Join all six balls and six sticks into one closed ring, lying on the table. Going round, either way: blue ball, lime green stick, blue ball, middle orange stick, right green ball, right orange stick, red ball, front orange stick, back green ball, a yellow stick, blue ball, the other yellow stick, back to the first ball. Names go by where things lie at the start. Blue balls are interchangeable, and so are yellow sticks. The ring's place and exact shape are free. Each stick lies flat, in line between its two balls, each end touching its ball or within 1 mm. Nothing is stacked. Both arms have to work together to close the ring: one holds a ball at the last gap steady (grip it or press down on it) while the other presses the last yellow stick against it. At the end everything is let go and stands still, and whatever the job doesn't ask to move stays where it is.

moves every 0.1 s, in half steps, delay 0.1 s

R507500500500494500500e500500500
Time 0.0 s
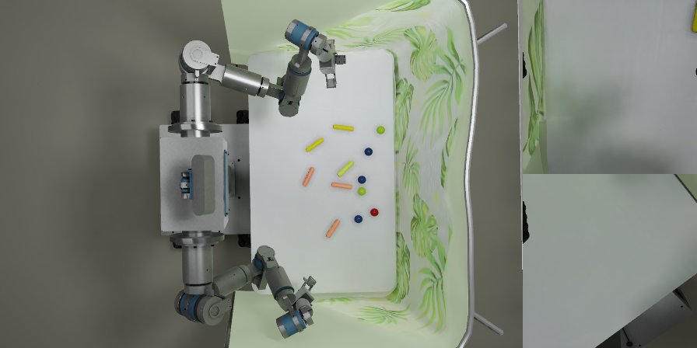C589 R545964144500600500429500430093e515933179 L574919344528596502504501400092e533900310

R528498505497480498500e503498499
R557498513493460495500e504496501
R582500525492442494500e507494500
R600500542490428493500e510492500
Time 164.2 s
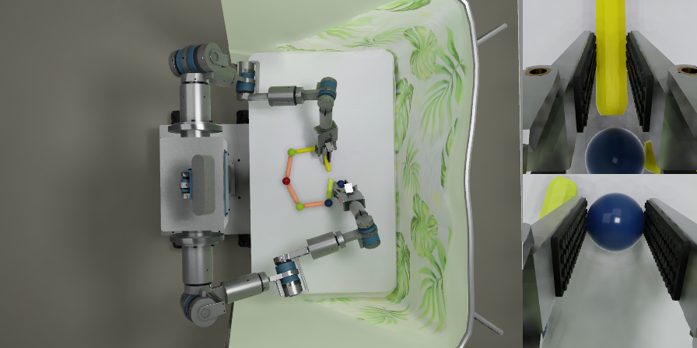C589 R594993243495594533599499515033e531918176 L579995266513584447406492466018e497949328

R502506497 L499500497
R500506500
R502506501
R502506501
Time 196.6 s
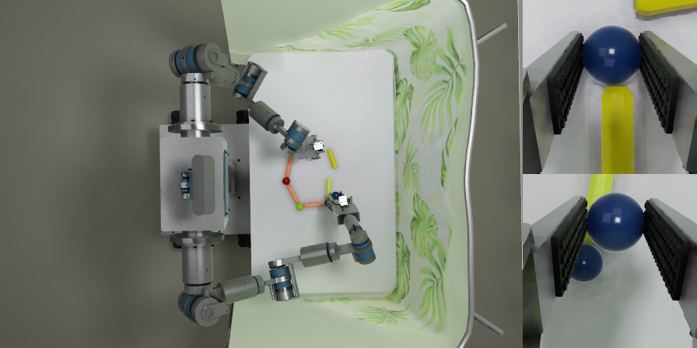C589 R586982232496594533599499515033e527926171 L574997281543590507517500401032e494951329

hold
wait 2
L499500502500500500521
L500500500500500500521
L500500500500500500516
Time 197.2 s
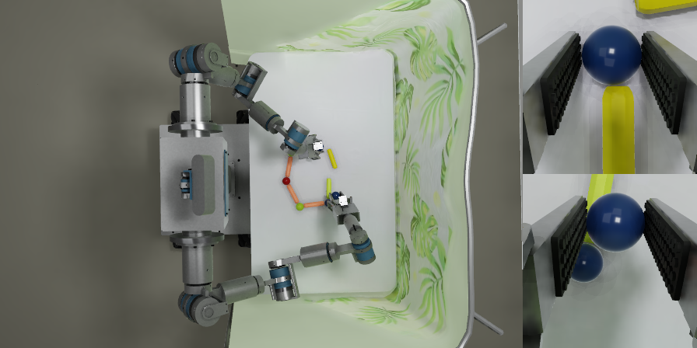C589 R586982232496594533599499515033e527926171 L574997281543590507517500401049e494951329

hold
hold
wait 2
L500478500
L500456500
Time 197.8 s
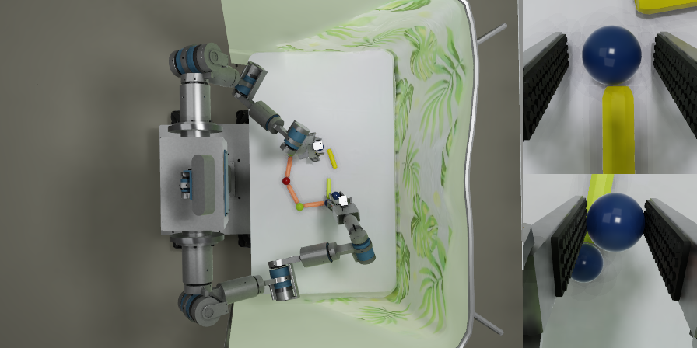C589 R586982232496594533599499515033e527926171 L573996282543590508517500402051e495950329

L503428499500500500524
L501412498500500500524
L501444498498500499516
L501484498
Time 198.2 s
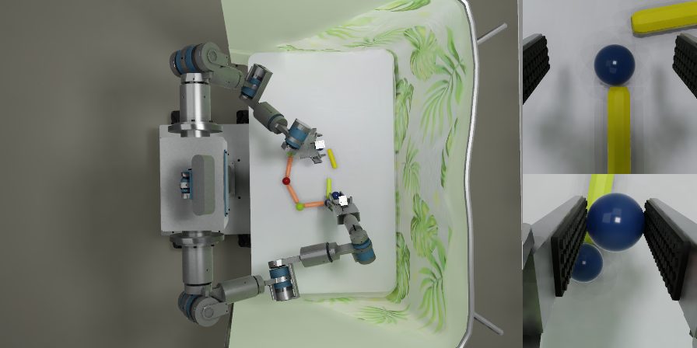C589 R586982232496594533599499515033e527926171 L574981281544590507517499402074e500947326

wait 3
Le501498498
L500500500500498500500e501498498
L500500500497494501500e501498498
L502500501496492499500e501500498
L501502498494490501500e501500498
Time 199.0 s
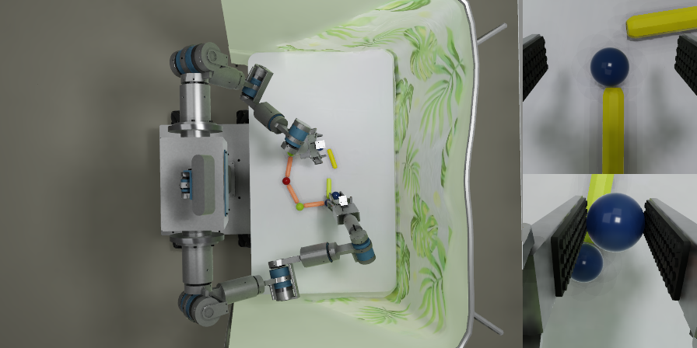C589 R586982232496594533599499515033e527926171 L574981281543590507520498402074e501947326

L501502498493486500500e503498499
L501502498493484500500e502498501
L503502499492484502500e503498499
L504502498490482500500e500500500
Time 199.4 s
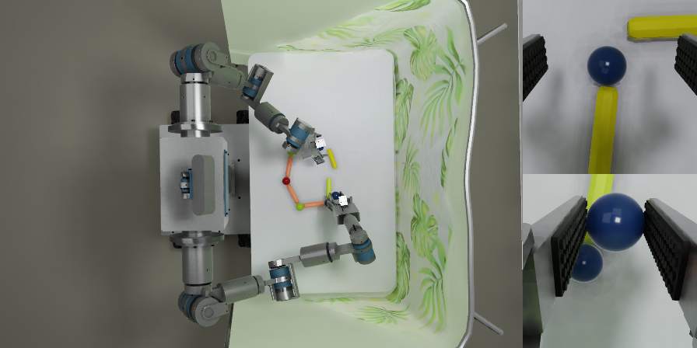C589 R586982232496594533599499515033e527926171 L574982281541591507531493405074e501947326

L502502497488478499500e500500500
L502502497487476501500e500500500
L502504497484476501500e502500501
L504504498484474501500e501500503
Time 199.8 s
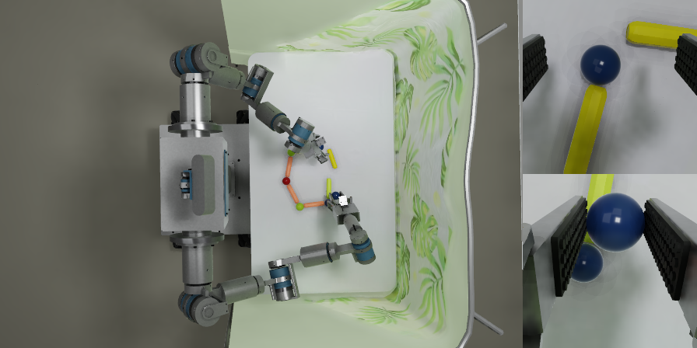C589 R586982232496594533599499515033e527926171 L574983281540591505545485412074e501947325

L504504498484470501500e503498499
L502504497484468501500e503498499
L502502497484468501500e503498499
L504502498482466502500e503498499
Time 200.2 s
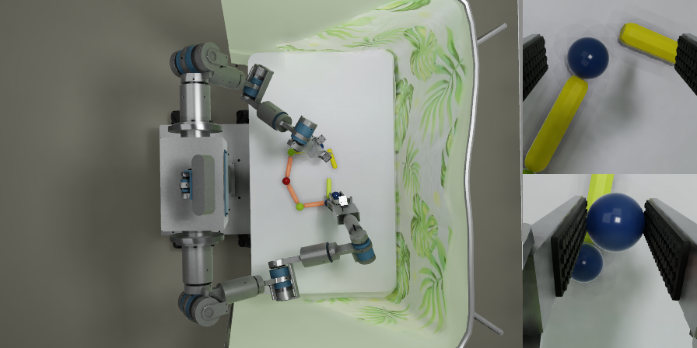C589 R586982232496594533599499515033e527926171 L575984280538592503566475430074e502946326

L505504496482464502500e502498501
L503504495482464502500e503498499
L503504495481462504500e503498499
L505504496481460504500e503498499
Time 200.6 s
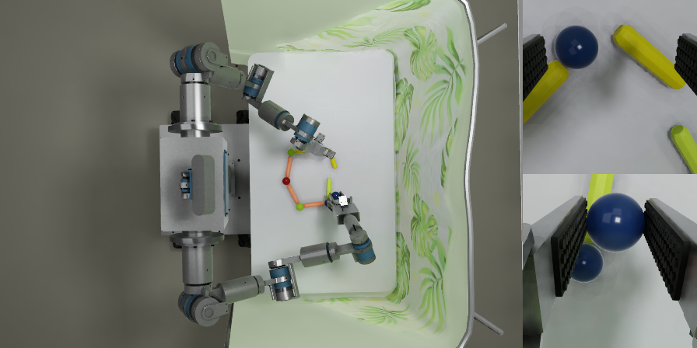C589 R586982232496594533599499515033e527926171 L575984279536593500583468455074e502946325

L505504496481460504500e503498499
L503504495479458505500e503498499
L503504495479456505500e503498499
L506502495479456505500e503498499
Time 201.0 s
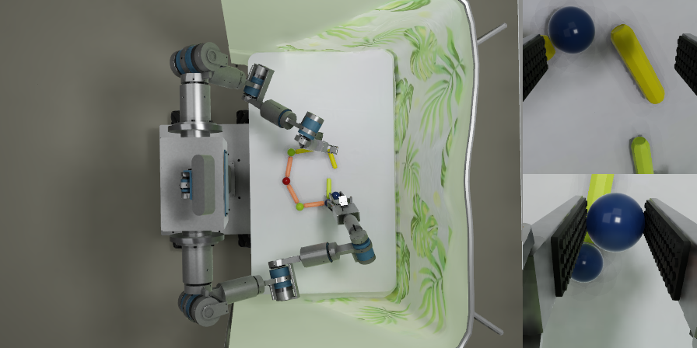C589 R586982232496594533599499515033e527926171 L576985278533594497594466490074e503946325

L505504493479456505500e503498499
L505504493479454505500e502498501
L505502493478452507500e503498499
L506502495478452507500e504498501
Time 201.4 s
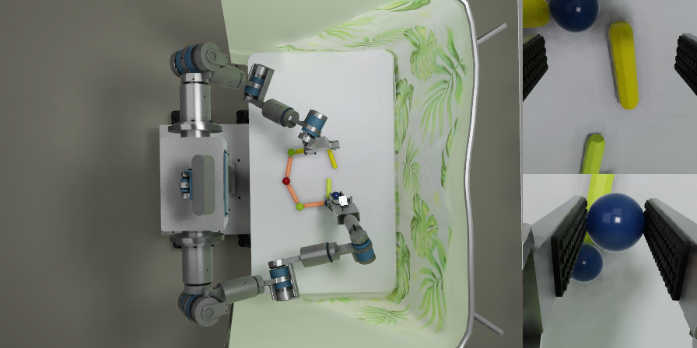C589 R586982232496594533599499515033e527926171 L577986277531595493592472529074e503945325

L506502495478452507500e504498501
L505504493480452508500e503498499
L505502493479450510500e504496498
L505502493479450510500e504496501
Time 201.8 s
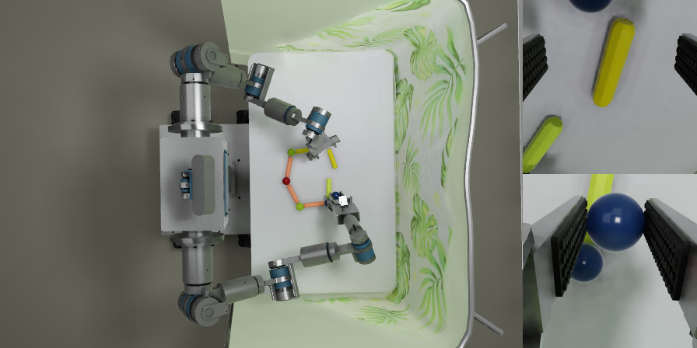C589 R586982232496594533599499515033e527926171 L578987276529595489575485564074e504945326

L505502493479450510500e504498501
L506502492480450511500e503496499
L506500492479450512500e504496498
L506500492479450512500e503498499
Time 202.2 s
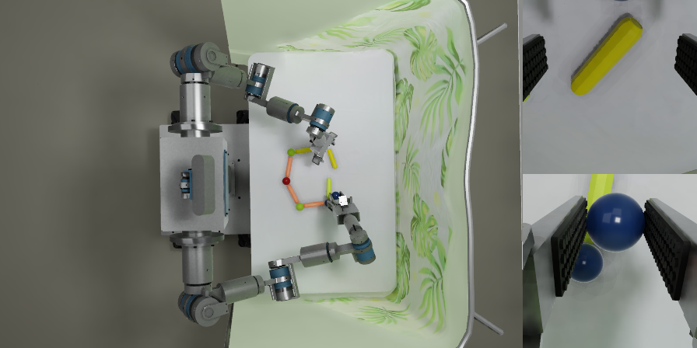C589 R586982232496594533599499515033e527926171 L579987274526595485545502589074e505944326

L505500493480450511500e502498501
L505500493482450512500e503498502
L506500492481450514500e504498501
L506500492481452514500e503498499
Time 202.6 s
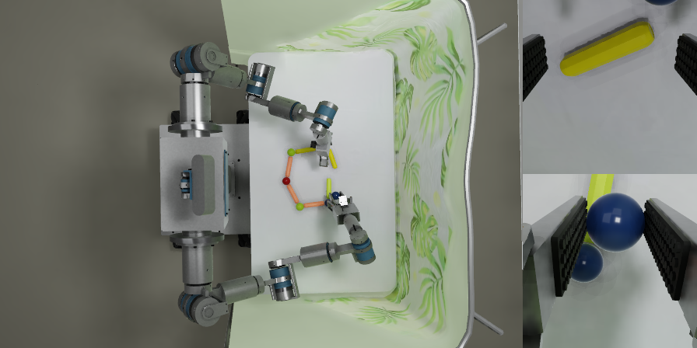C589 R586982232496594533599499515033e527926171 L580987272524595480507519598074e505944326

L505500493481452514500e502498501
L505500493481452514500e502498501
L506498492483452515500e504498501
L506498492483452517500e506496499
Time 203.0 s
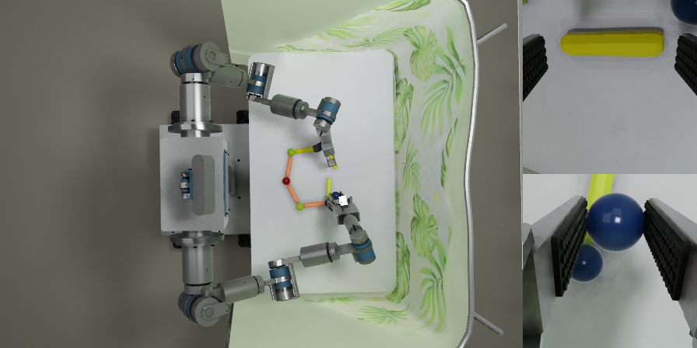C589 R586982232496594533599499515033e527926171 L581987271522594475469531590074e506943326

L506498492484454516500e503496499
L506498492483456515500e502498501
L505498493483456515500e502500501
L505498493484456516500e503498499
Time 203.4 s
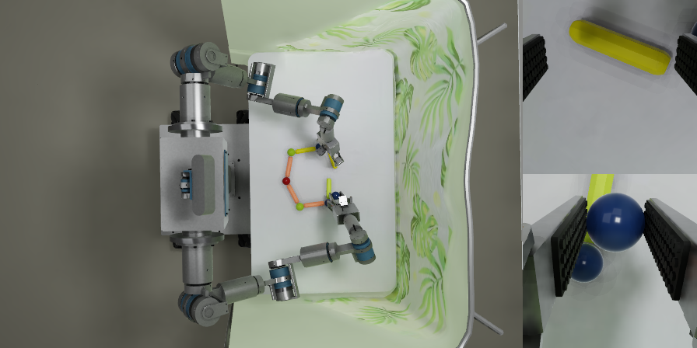C589 R586982232496594533599499515033e527926171 L583986269520593471440535572074e506943326

L505498493486458517500e506496499
L506498492486460517500e506496499
L507498493487462515500e503498499
L506496495487462515500e502498501
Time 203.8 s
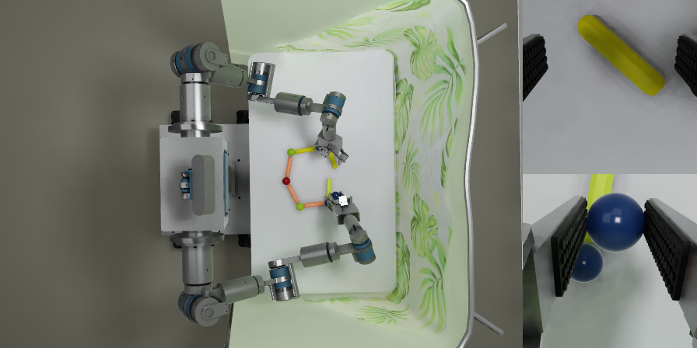C589 R586982232496594533599499515033e527926171 L584986268518592466415532542074e507942326

L505496493487464515500e502498501
L505498493487466515500e502498501
L503498495488466514500e502498501
L503496495490468515500e502498501
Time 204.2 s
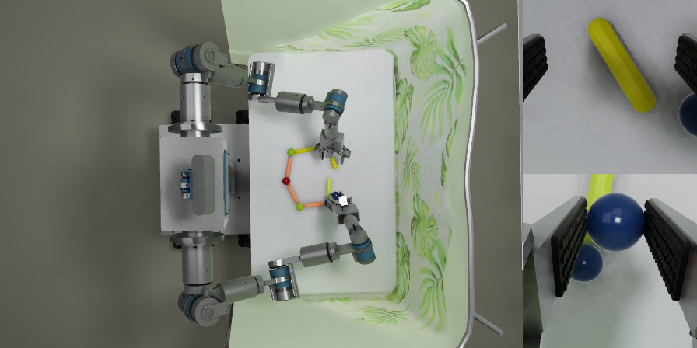C589 R586982232496594533599499515033e527926171 L585985267517591462404524514074e507942326

L503496495490470515500e504496498
L503496495491472513500e503498499
L503498495491474513500e502498501
L505498496492476511500e502498501
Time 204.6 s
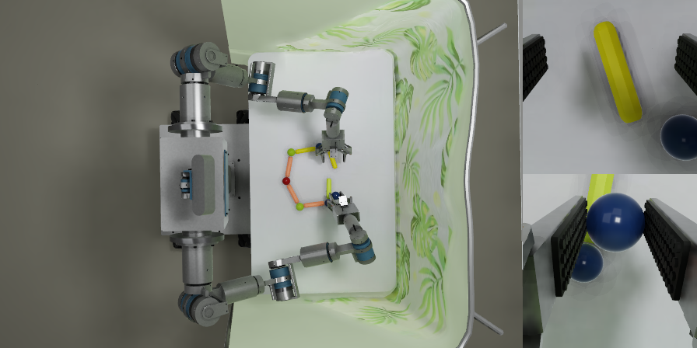C589 R586982232496594533599499515033e527926171 L585985266516590459401514492074e508942326

L505498496492478511500e500498500
L502498497493480510500e500500500
L502496497494482508500e500500500
L502498497494484508500e500500500
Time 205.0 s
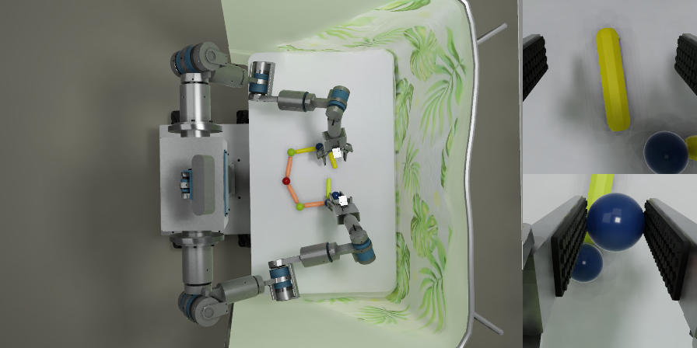C589 R586982232496594533599499515033e527926171 L586984265516589457403506476074e508942326

L502498497495486507500e502498501
L501498498497490505500e500500500
L501498498497492505500e501498498
L501500498498494503500e501498498
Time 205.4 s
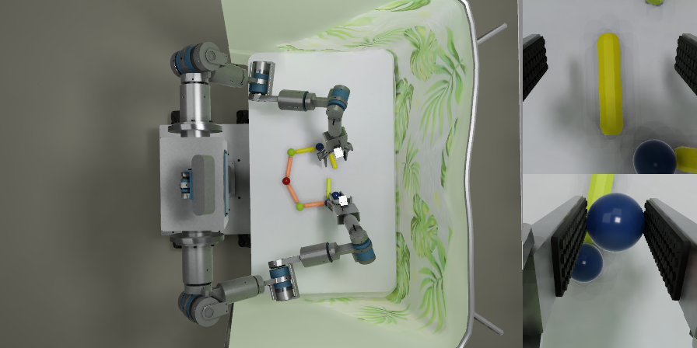C589 R586982232496594533599499515033e527926171 L587984265516588456405501468074e508942326

Le500500500
Le502500501
hold
hold
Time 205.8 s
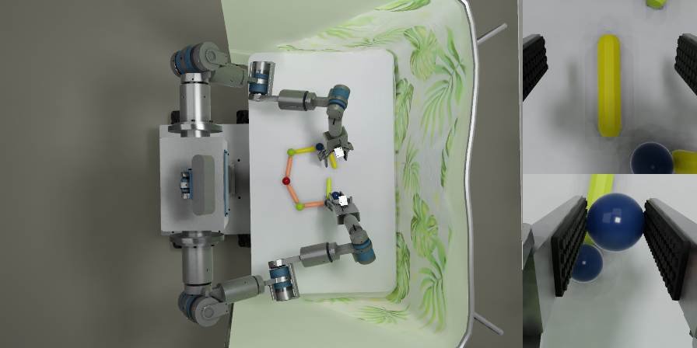C589 R586982232496594533599499515033e527926171 L587984264516588456406500467074e508942326

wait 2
L497510508499498502461
L494518515499500502461
L493522517500500500472
L495522518500500500492
